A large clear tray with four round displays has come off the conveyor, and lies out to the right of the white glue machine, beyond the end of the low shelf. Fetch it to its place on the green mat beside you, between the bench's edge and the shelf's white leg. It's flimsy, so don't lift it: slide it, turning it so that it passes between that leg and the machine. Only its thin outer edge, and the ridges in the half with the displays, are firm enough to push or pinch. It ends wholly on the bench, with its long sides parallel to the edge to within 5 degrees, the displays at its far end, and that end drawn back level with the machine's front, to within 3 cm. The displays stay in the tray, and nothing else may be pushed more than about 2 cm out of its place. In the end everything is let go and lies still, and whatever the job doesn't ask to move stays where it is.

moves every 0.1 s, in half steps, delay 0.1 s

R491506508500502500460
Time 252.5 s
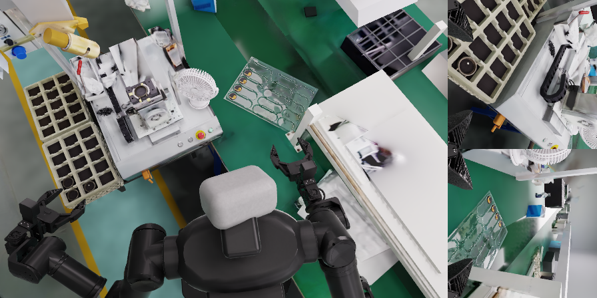C571 R555787359475526593596497526092e590762214 L365789310532558575592500460093e417770222

R485510516500504500460
R462524534494508501460e512536551
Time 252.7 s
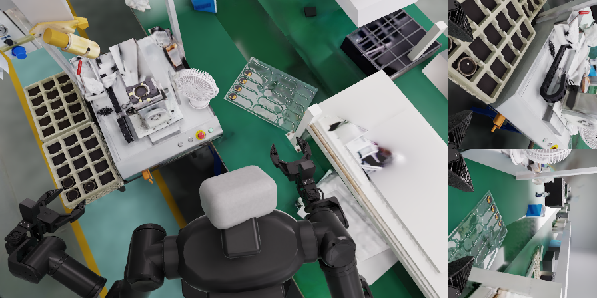C571 R554788361477526594597497525070e590764216 L365789310532558575592500460093e417770222

R445534551493510499460e506552578
R420536566488506498473
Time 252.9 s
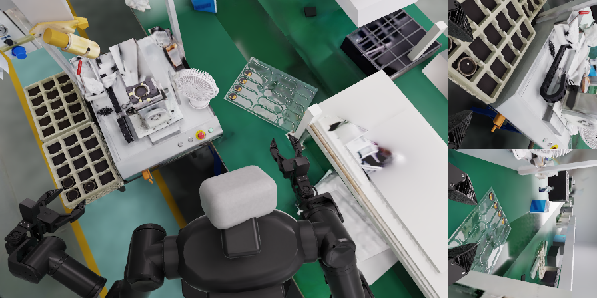C571 R549792365481530594598497520045e589769223 L365789310532558575592500460093e417770222

R414544574481504498483
R410534581478500498493e453566642
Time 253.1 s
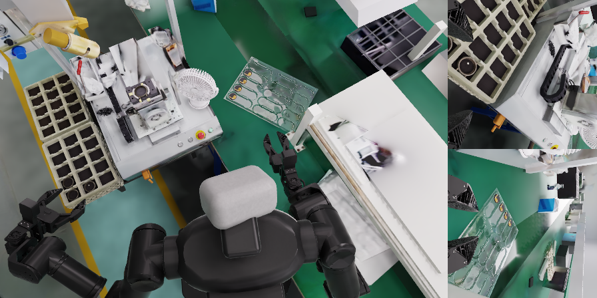C571 R541799372484538591598497519030e585776235 L365789310532558575592500460093e417770222

R415536585474498497500e453550658
R418536588470490496500
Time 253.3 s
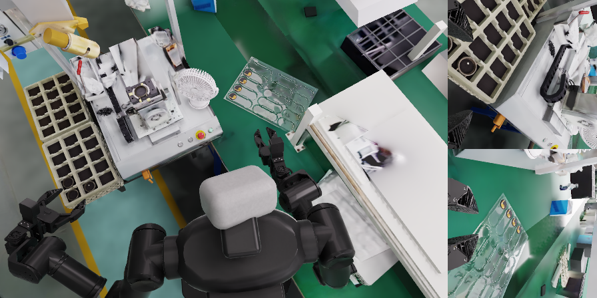C571 R533805379484548586598497519029e580781250 L365789310532558575592500460093e417770222

R421538590465486495500
R436536590465484492500
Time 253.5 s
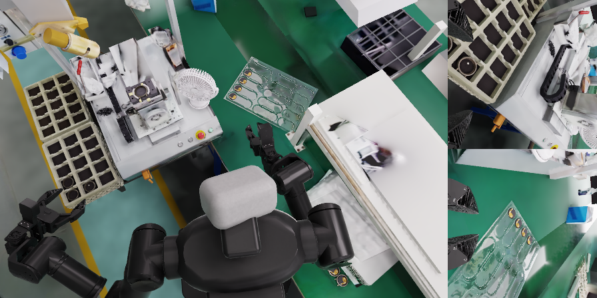C571 R525811387481561577597498525028e573783267 L365789310532558575592500460093e417770222

R446536585464480491500e474460683
R465536575465474486500e504438674
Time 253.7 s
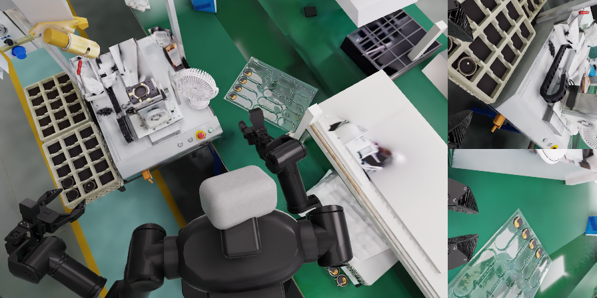C571 R518817394477572566595500533028e570780285 L365789310532558575592500460093e417770222

R486536571467472483500
R499536558470470483500
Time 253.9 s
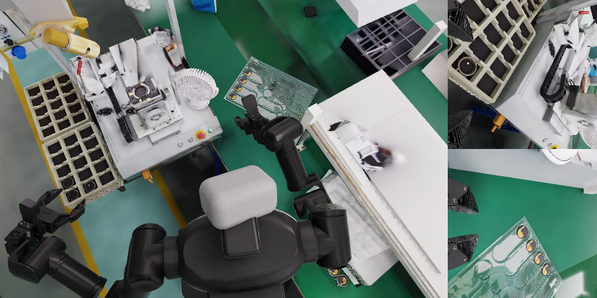C571 R516821401475581554591500543028e570772301 L365789310532558575592500460093e417770222

R510536547471466482500
R534536541474464478500e526376617
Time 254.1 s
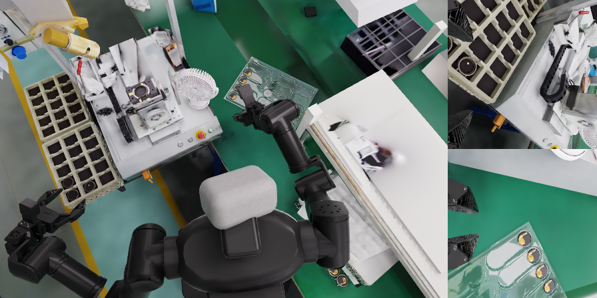C571 R515826404473587540584502554028e572762314 L365789310532558575592500460093e417770222

R548532537478462477500e507374599
R570532529483460476500
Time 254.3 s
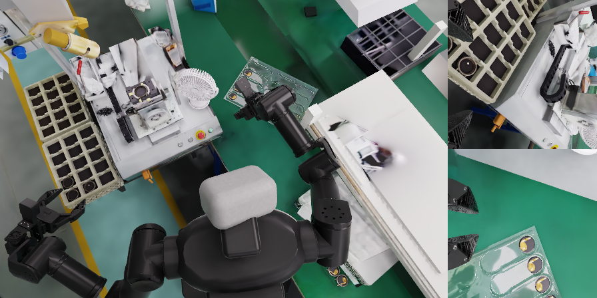C571 R518830407472592528575503566028e573750324 L365789310532558575592500460093e417770222

R579530521486460476500
R579528511491466480500
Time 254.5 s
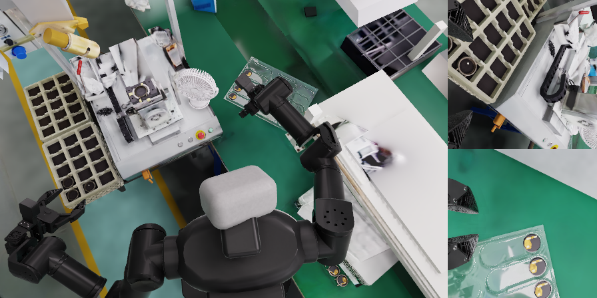C571 R525833408475595519564502577028e572743329 L365789310532558575592500460093e417770222

R569522507494472485500
R547514502495482491500
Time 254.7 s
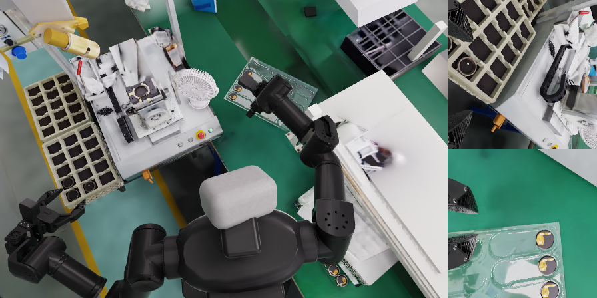C571 R531835409477596514555501583028e571740330 L365789310532558575592500460093e417770222

R534510502498490493500
R509502502500494497500
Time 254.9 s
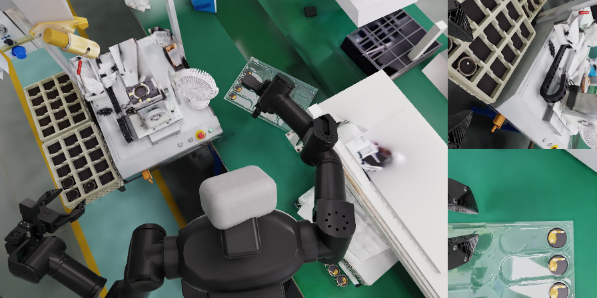C571 R534836409479597512552500585028e571739331 L365789310532558575592500460093e417770222

R506500499
hold
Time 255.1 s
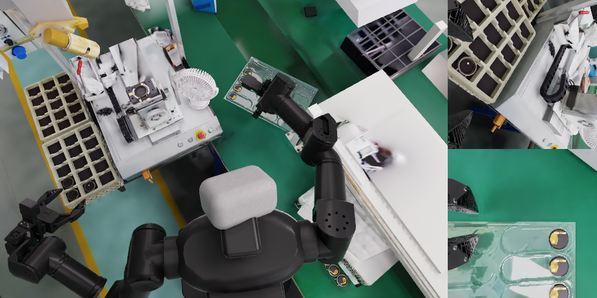C571 R535836409480597512552500586028e571739331 L365789310532558575592500460093e417770222

hold
hold
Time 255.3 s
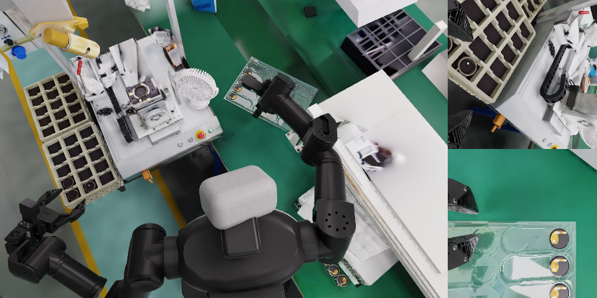C571 R535836409480597512552500586028e571739331 L365789310532558575592500460093e417770222

hold
R500504503
R500512503
R499512502
